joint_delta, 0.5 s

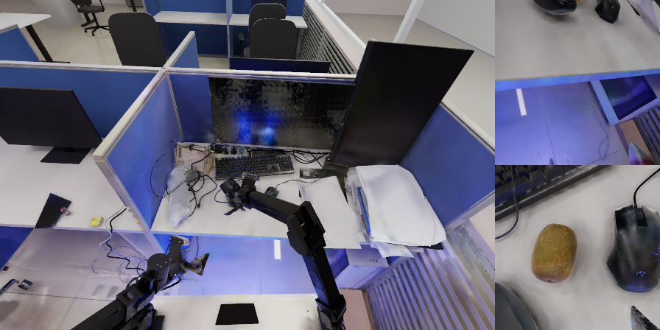R joints 42 125 98 -35 41 56, 457 -45 98, 68 -25 -69, -39 -92 -6, 87. L joints -35 28 1 2 3 -23, 200 148 85, 69 -57 -45, -41 -82 40, 88. Camera -120 -9 893, 69 -3 -72, -2 -100 3

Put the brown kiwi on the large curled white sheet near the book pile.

R498583641395490536500
